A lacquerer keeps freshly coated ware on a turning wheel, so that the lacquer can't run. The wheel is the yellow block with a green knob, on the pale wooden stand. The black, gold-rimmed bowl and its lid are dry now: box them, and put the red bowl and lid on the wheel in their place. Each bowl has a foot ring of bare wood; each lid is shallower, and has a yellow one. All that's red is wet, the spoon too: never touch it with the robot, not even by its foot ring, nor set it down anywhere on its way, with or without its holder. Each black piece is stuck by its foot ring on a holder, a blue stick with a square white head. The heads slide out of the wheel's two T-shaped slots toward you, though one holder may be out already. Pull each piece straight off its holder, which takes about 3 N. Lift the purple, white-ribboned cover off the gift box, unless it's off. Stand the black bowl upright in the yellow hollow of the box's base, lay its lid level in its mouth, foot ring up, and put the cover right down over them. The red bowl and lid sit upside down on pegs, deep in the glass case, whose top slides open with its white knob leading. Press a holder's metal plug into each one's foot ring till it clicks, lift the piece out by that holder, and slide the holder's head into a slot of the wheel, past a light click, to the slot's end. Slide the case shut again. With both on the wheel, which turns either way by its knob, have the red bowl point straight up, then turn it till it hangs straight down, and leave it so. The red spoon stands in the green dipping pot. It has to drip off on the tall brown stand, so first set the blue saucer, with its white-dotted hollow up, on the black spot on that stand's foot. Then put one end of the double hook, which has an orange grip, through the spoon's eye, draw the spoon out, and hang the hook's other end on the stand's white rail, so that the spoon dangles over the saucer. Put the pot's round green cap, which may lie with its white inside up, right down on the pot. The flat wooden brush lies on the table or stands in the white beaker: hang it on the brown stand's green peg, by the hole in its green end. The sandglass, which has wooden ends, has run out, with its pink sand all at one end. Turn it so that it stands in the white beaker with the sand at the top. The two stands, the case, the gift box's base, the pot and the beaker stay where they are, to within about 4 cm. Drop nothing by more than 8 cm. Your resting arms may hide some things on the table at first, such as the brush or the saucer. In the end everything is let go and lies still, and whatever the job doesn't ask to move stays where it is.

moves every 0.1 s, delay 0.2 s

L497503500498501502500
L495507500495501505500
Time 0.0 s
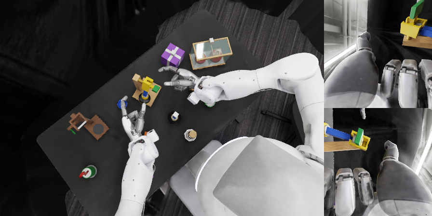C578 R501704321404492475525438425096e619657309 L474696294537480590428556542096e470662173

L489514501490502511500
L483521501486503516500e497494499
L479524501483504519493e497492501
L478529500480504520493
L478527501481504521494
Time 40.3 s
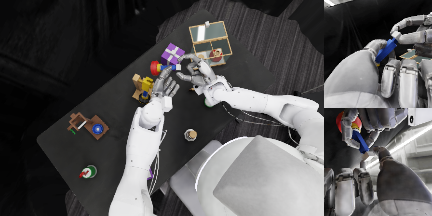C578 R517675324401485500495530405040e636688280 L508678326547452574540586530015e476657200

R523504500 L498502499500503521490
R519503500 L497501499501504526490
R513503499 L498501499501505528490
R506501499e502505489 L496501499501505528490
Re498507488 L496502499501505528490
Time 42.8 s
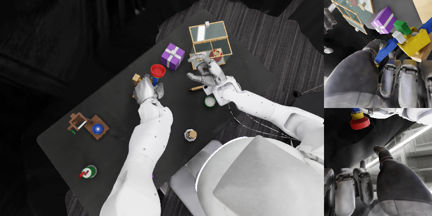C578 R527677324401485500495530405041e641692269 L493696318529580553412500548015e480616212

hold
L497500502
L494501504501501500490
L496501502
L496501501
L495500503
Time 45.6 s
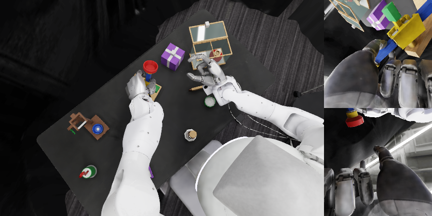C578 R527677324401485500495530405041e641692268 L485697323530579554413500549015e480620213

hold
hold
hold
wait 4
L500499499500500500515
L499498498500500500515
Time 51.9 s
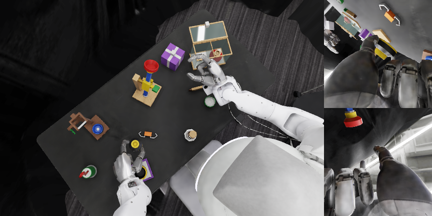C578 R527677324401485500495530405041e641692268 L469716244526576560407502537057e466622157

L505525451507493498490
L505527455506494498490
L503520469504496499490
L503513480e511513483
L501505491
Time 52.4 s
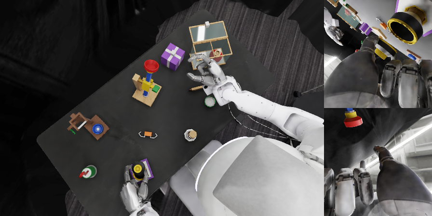C578 R527677324401485500495530405041e641692268 L472725220519565573403500526057e473634133

L500503496
L500500500
hold
hold
hold
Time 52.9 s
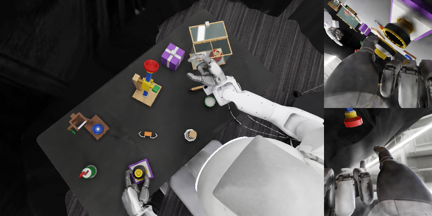C578 R527677324401485500495530405041e641692268 L473727216519565574403500525057e475637129

hold
L500502498
L500504496499499500490
L500507497
L500510498
L501509499
L501507499
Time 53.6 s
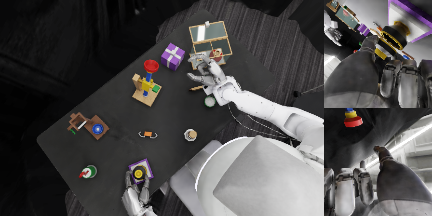C578 R527677324401485500495530405041e641692268 L473730215518565573403500524057e475638130

L500504499499500500514
L500501500499500500509
L500500500500500500505
hold
hold
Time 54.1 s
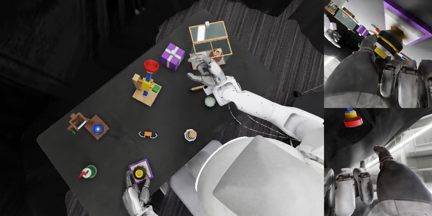C578 R527677324401485500495530405041e641692268 L473732215518566573403500524063e475640130

hold
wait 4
R499502499496500501500 L500499500500500500513
R498504499493500501500 L500499499500500500513
R495508497485498501500 L500499499500500500519
R492511495479497502500 L500499499500501500514
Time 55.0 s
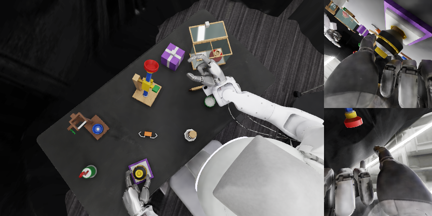C578 R527677324401484501495526404041e640693267 L473732215518566573403500524071e476640129

R490513493475497503500 L498495497500500500507
R490514493472497503500 L496491495
R490515493471497503500 L493485492
R489515494471497503500 L491480489
R489515493471497503496 L491483491
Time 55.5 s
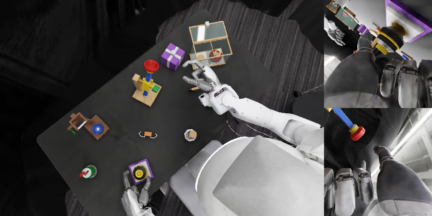C578 R522684321402481504500482402041e638695262 L472729213518566573403500524086e478638125

R489515493472497503500e495503496 L493489493
R489515494472497503500e494502498 L497495497
R490514494472497502500
R490514494471497503500
R490514494471497503500
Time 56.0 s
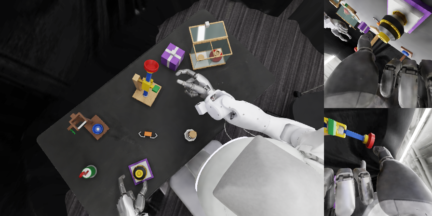C578 R517693318402480509507433426039e635698258 L469723210518566573403500524086e487637115

R489514494472497503500
R489514495472497503500
R490514495471497503500e493500510
R490514494471498503500e495498515
R490515494472497502495
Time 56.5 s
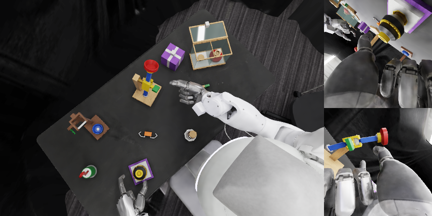C578 R511700314403481514515405472039e628700256 L469723210518566573403500524086e487637115

R490515494472497502495
R490513496474498503500
R491512496476498503500e495497515
R494508497483498501500e502494520
R498505500491499500500
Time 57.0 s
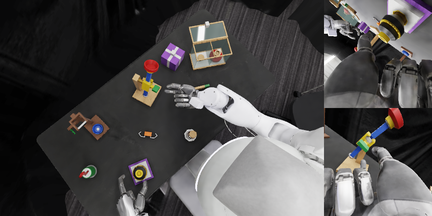C578 R505708311403485518520405525033e623700259 L469723210518566573403500524086e487637115

R498502499496500500500
Re501499504
Re503498504
hold
hold
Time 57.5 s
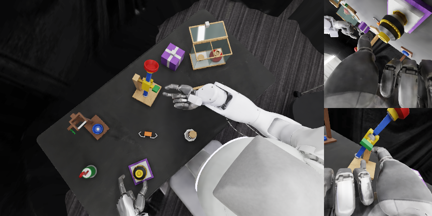C578 R504710310403486519520409537033e623699264 L469723210518566573403500524086e487637115

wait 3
R495499501
R489498502
R482497502
R477496503e486493520
R481496503e491492523
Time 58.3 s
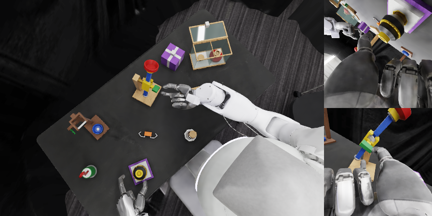C578 R500709311403487519520409537033e620698267 L469723210518566573403500524086e487637115

R488498504
R493500502500500500481
R495499501500500500481
R498500500501500500480e502495510
R499501499500500500489e504495510
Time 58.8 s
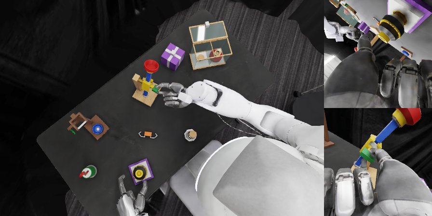C578 R493708312403487519520409536017e616696272 L469723210518566573403500524086e487637115

R500501500500499500492
R500501500500499500492
R500501499500500500493
R501501499497500501493
R501501500495500503493
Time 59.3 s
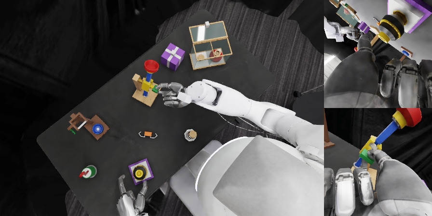C578 R493708312403486519520409536010e616695275 L469723210518566573403500524086e487637115

R500501500489500506493
R500501500484500509493e503499502
R500501499480500511493e504498504
R500501499477500513493
R500501500476500513493
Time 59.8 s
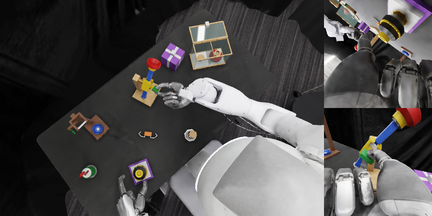C578 R493708312405479522530421553010e617695274 L469723210518566573403500524086e487637115

R500501500477500513493e500500500
R500501499480500512493e502498505
R500500500483500510493
R500501500488500507493
R500501500493500504493
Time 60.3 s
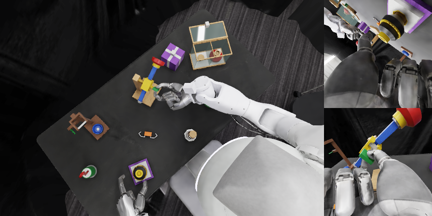C578 R493708312411469533544458579010e616695274 L469723210518566573403500524086e487637115

R500500500496500502524e504496508
R500500500499500500524e505495509
R501501500501500500516
hold
hold
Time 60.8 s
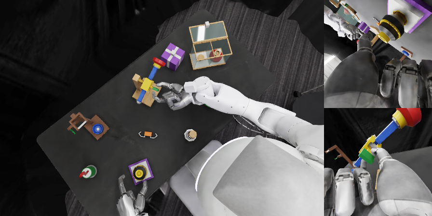C578 R493708312413468536546468583028e616695274 L469723210518566573403500524086e487637115

hold
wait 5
R501500500
R502501499
R508500497
R514499496e519494509
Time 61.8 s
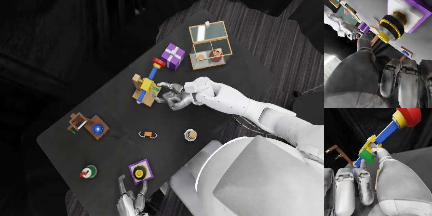C578 R493708312413467536546468583029e618695275 L469723210518566573403500524086e487637115

R515501495510501495500e524490514
R514502494521502491500
R511502493525502490507
R509502494526502490507
R506501497527502490507
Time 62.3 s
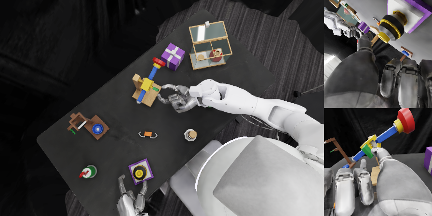C578 R499709309411468531544448573031e626692278 L469723210518566573403500524086e487637115

R503501499527502489500e506490513
R500499502527502489506e501490514
R497498504527502490500
R496498505527502490505
R496498506527502489500
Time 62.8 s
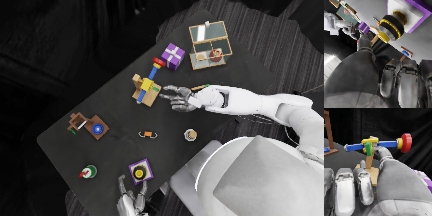C578 R501709309406473519532412534041e629688283 L469723210518566573403500524086e487637115

R495497506527502489506
R495497506527502490505
R494497505525502491505
R492498504523502491500
R488500498512501495500
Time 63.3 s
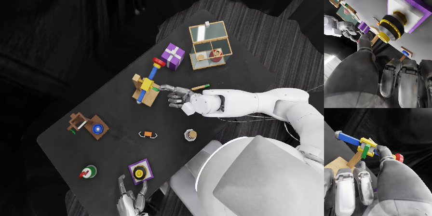C578 R499708312402484512514402484048e625685288 L469723210518566573403500524086e487637115

R486502493
R491502495500500500483
R495500499501500500483
R498500501501501500476e497496504
R500501500500500499482e499496504
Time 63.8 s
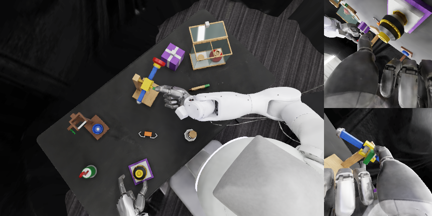C578 R493708311401488511509405469038e619685289 L469723210518566573403500524086e487637115

R500500500500500499484
R500501500500500500484
R500501500500500500484
R500500500496500502490
R500500500493500503490
